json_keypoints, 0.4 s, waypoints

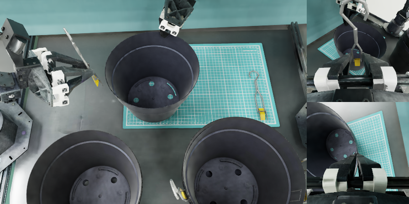R 230 -7 176, -10 38 -92, 94 -26 -21, 1. L 70 175 244, 41 -83 -37, -82 -52 25, 23. Camera -275 16 767, 45 1 -89, -1 -100 -2
{"right": {"points": [242.6, -52.7, 286.8, 220.1, -4.5, 178.7, 240.2, -10.1, 174.1]}, "left": {"points": [20.9, 274.8, 287.8, 52.8, 163.6, 249.3, 88.0, 185.8, 238.4]}}

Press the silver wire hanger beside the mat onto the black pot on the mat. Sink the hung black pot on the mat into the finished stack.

{"right": {"points": [242.8, -52.7, 287.0, 221.0, -4.9, 178.6, 239.9, -10.1, 174.4]}, "left": {"points": [21.6, 266.6, 277.1, 60.4, 156.1, 249.2, 78.4, 164.7, 247.2]}}
